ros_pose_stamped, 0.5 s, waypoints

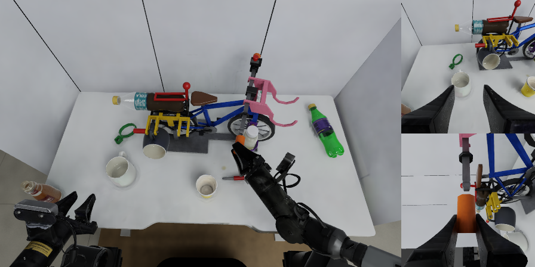R 263 -90 301, 84 54 -1, 0 -1 -100, 23. L 128 292 292, 86 -11 -49, -12 -99 1, 40. Camera 1 -6 850, 49 2 -87, 3 -100 -1
right_pose: {position: {x: 0.2626, y: -0.0903, z: 0.3007}, orientation: {x: -0.623, y: 0.338, z: -0.338, w: 0.619}}
right_gripper: {position: 0.0233}
left_pose: {position: {x: 0.1276, y: 0.2924, z: 0.2919}, orientation: {x: 0.862, y: -0.048, z: 0.504, w: 0.035}}
left_gripper: {position: 0.0400}

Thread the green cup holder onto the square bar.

right_pose: {position: {x: 0.2577, y: -0.0917, z: 0.3003}, orientation: {x: -0.631, y: 0.330, z: -0.336, w: 0.616}}
right_gripper: {position: 0.0094}
left_pose: {position: {x: 0.1312, y: 0.2909, z: 0.2925}, orientation: {x: 0.866, y: -0.038, z: 0.497, w: 0.043}}
left_gripper: {position: 0.0397}
